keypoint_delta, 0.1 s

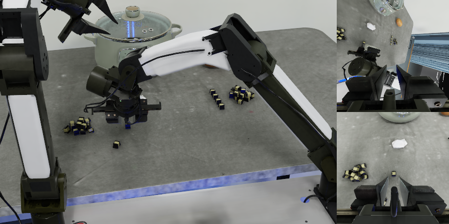R -106 713 1087, -6 82 58, 100 1 9, 26. L -129 436 1044, 66 67 34, 59 -74 31, 26. Camera 748, 0 53 85, 100 0 0

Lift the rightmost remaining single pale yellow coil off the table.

R501506505495500498503501500 L500500500503497501497503499
